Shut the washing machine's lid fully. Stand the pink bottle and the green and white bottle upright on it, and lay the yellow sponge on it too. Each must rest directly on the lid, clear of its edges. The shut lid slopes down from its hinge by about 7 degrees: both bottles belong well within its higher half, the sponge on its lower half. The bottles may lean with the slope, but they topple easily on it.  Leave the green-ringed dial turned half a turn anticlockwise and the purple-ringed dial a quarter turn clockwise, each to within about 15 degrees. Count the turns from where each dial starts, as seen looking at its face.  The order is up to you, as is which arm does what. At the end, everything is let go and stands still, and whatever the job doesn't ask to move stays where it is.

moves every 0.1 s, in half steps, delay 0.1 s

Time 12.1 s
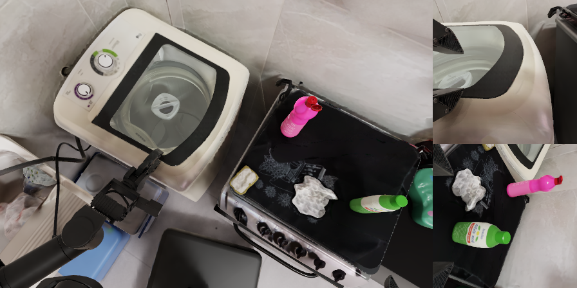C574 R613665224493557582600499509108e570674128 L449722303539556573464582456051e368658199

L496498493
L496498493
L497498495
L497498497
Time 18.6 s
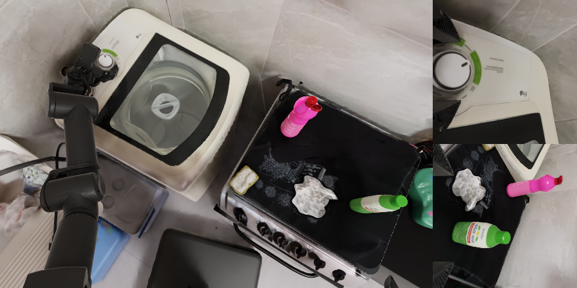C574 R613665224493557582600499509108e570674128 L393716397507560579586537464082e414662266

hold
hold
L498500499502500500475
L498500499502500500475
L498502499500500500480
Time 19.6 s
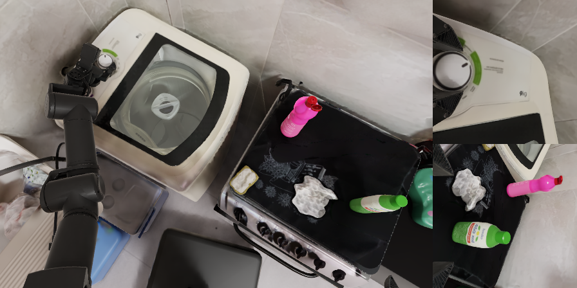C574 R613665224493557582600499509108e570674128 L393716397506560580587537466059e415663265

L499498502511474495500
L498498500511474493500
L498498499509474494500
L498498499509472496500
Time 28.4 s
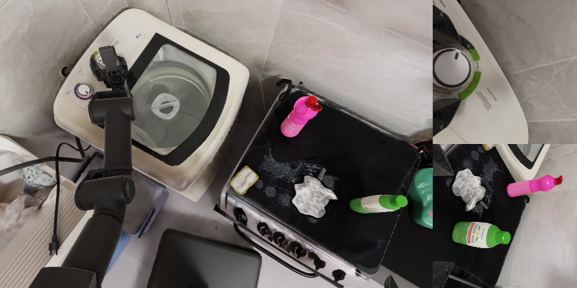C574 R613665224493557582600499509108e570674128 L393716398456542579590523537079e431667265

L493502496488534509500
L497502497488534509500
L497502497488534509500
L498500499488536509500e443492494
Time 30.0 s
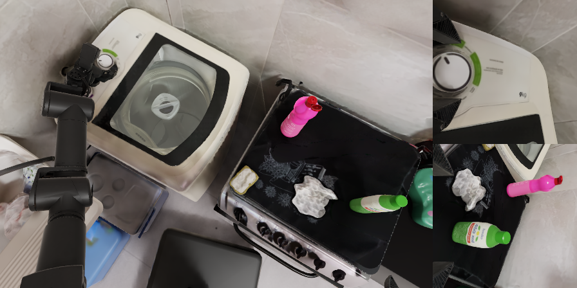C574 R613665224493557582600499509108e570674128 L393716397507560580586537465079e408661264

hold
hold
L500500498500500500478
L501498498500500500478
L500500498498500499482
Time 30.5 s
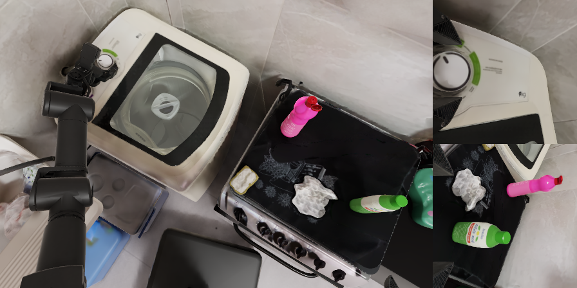C574 R613665224493557582600499509108e570674128 L393716397507560580586537465069e409661264

L500502498500500498493
hold
hold
L498500500503490497500
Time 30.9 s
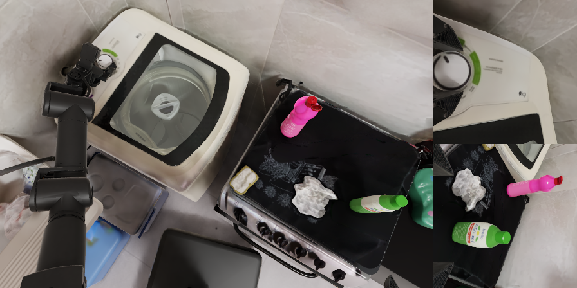C574 R613665224493557582600499509108e570674128 L393716397507560580586537465059e409662264

L498500500507478496500
L498498500509474496500
L498498499509474496500
L498500499509474494500
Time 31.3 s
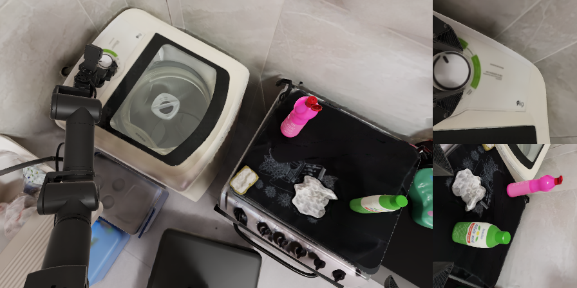C574 R613665224493557582600499509108e570674128 L393716397497556583591536479059e412666262

L498500500511472493500
L498498500511472495500
L498498499509474496500
L498500499509474494500
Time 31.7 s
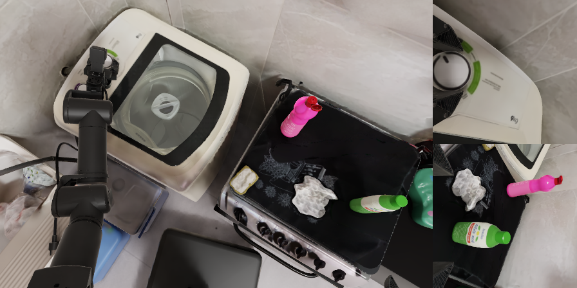C574 R613665224493557582600499509108e570674128 L392716397482550585594534500059e418670261

L498498499509472494500
L498498500511472493500
L498498500511474493500
L498498500509474494500
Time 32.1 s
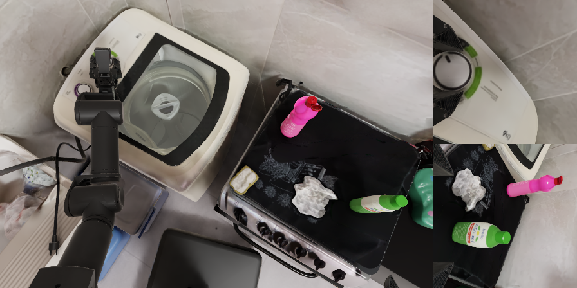C574 R613665224493557582600499509108e570674128 L392716397467545583593529520059e425671262

L496498501509474494500
L496498501511472493500
L496498501511472493500
L498498500505484497500
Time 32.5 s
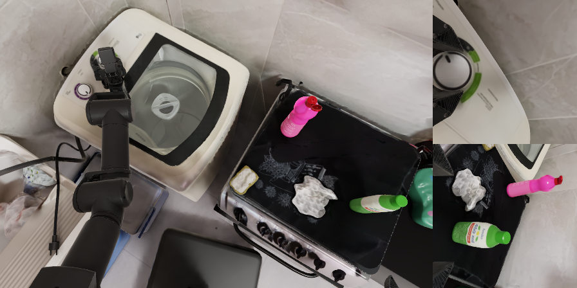C574 R613665224493557582600499509108e570674128 L392716397454541578589524540059e430668264

hold
hold
hold
L498498500500500500521
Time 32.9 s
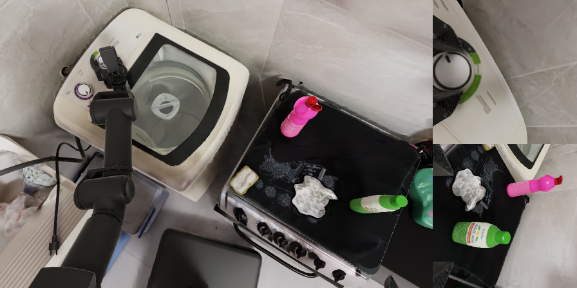C574 R613665224493557582600499509108e570674128 L392716397451541577587522544059e432666266

L498498500500500500521
L498498500500500500517
L500498500500500500506
hold
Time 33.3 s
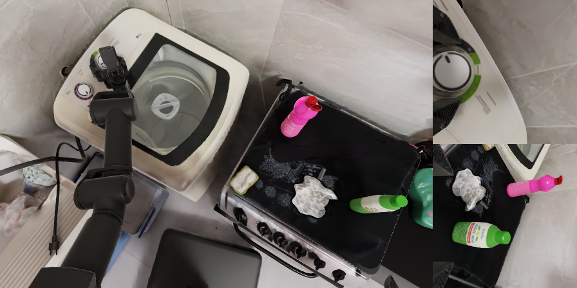C574 R613665224493557582600499509108e570674128 L392716397451541577587522544078e432666266

hold
hold
hold
L502502500495514503500
L502502500489530505500
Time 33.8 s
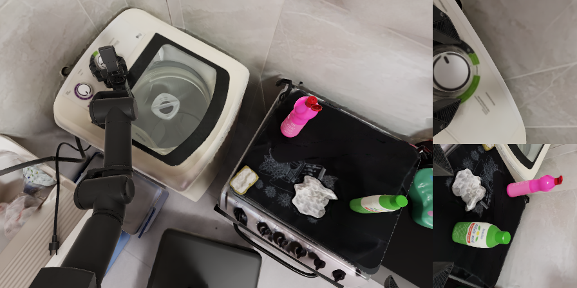C574 R613665224493557582600499509108e570674128 L392715397452541578588523542079e431667265

L493498498488534509500
L493498498490534509500
L498500499488536509500
L496500499488534509500
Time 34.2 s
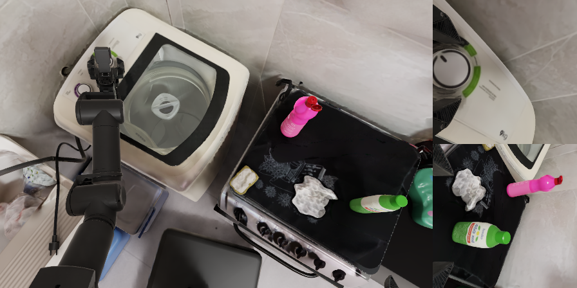C574 R613665224493557582600499509108e570674128 L393716397471547584594529517079e424670262

L496498499488534509500
L500502498488536509500e446482499
L496500499488536509500
L496502499488536509500
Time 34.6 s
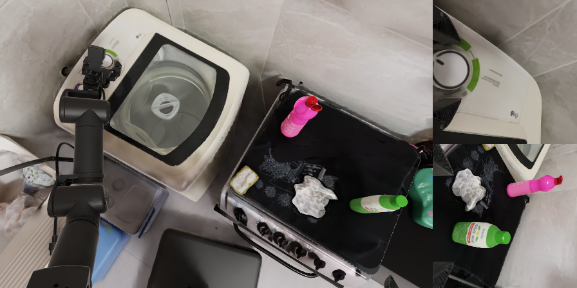C574 R613665224493557582600499509108e570674128 L393716397491553584594534489079e414668261

L498500500488534509500
L496498501488534509500
L496496501493520506500
L492496502
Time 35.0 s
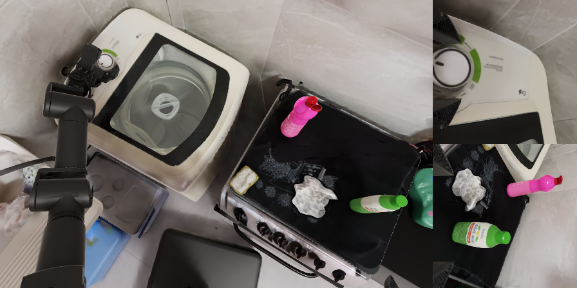C574 R613665224493557582600499509108e570674128 L393716397508560580586536464079e408661264

hold
hold
L502498501
hold
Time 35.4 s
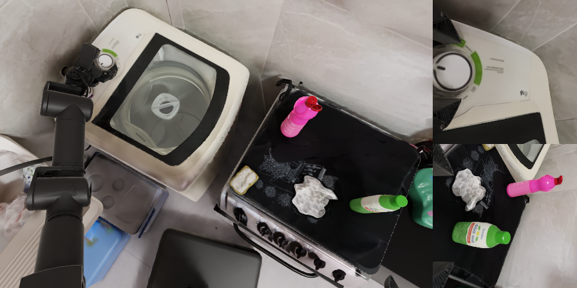C574 R613665224493557582600499509108e570674128 L393716397508560579585537463079e407660264

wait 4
L502500500500500500478
L502500500500500500478
L500502500500500500483
L498504499500500498493
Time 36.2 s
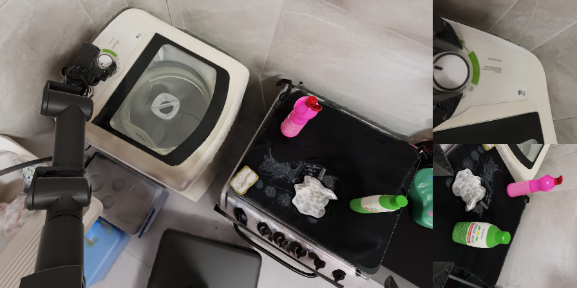C574 R613665224493557582600499509108e570674128 L393716397508560580585537463061e408660264

hold
hold
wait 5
L498500500504488499500
L498500500507476496500
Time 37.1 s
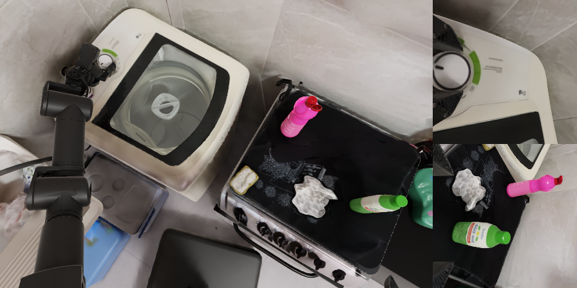C574 R613665224493557582600499509108e570674128 L393716397508560580586536465059e408661264

L498500500510472498500
L498498499509474496500
L498498499509474496500
L498498499509472496500
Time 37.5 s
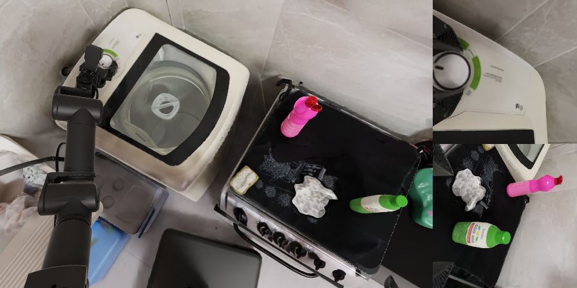C574 R613665224493557582600499509108e570674128 L393716397494555583592535483059e412666261

L498498500511472495500
L498498500511472495500
L498498500509472496500
L498498499509474496500
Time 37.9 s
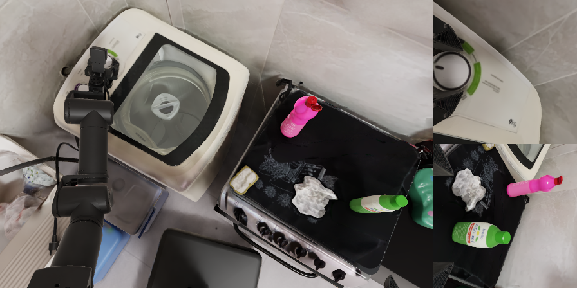C574 R613665224493557582600499509108e570674128 L392716397479549584595532505059e418670261

L498498499509474494500
L498498500511472493500
L498498500511472495500
L498498500509472496500
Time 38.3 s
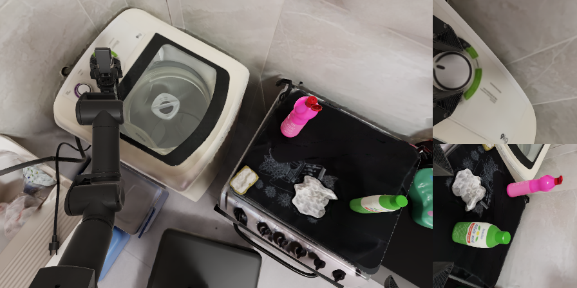C574 R613665224493557582600499509108e570674128 L392716397465545582593528525059e425670262

L498496500509472496500
L498496500509472494500
L498496500505484497500
hold
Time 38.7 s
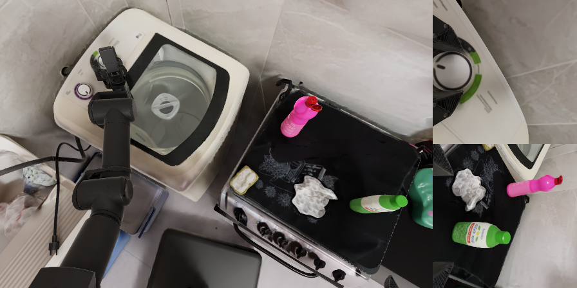C574 R613665224493557582600499509108e570674128 L392716397451541577587523543059e431667265

hold
hold
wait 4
L498498500502500500516
L498498500502500500516
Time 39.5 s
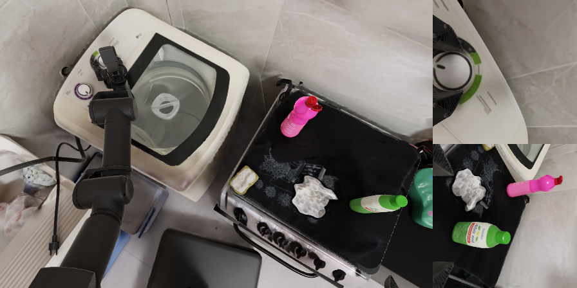C574 R613665224493557582600499509108e570674128 L392716397451541577587522544060e431666266

L500502500500500500513
L501506498498500500505
hold
hold
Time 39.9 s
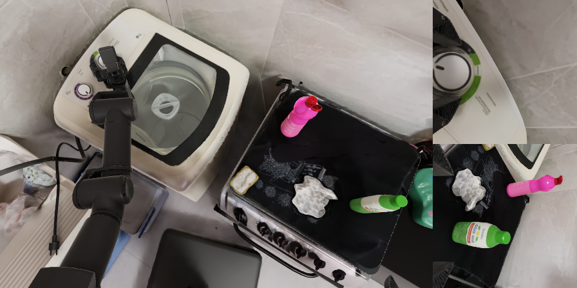C574 R613665224493557582600499509108e570674128 L391716397450541577587522544074e431667266

hold
L505490497
L511480493
L515474492
L512478489
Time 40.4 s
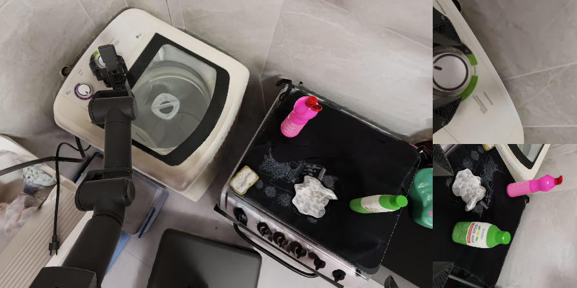C574 R613665224493557582600499509108e570674128 L393713396450541577587522544074e432668264

L510476489
L512478489e488518484
L509486494e485512489
L499494496
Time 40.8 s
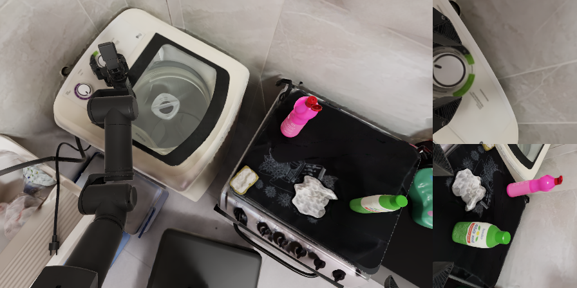C574 R613665224493557582600499509108e570674128 L395708394451541577587522544074e432671262

hold
L498504499
L500504498
hold
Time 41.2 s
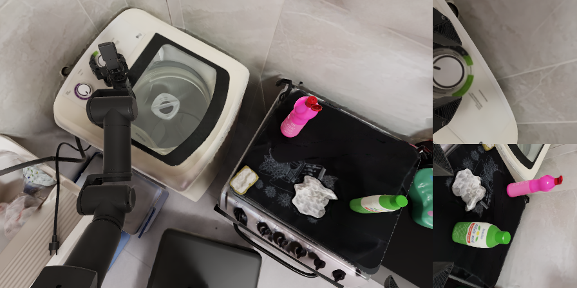C574 R613665224493557582600499509108e570674128 L395707394451541577587522544074e431672261

hold
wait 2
L494500493500496498500e500502498
L479496474500484490500e502506493
L463494449498472482500e505512488
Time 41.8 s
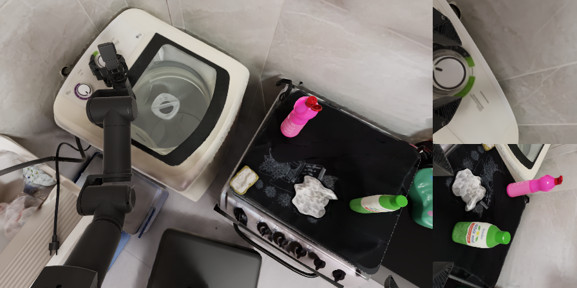C574 R613665224493557582600499509108e570674128 L394708393449542575586521547074e431672261

L455494425494464477500e508518484
L452496407492462475500e512520481
L457496399490466476500e511520479
L461496402489470480500e510518481
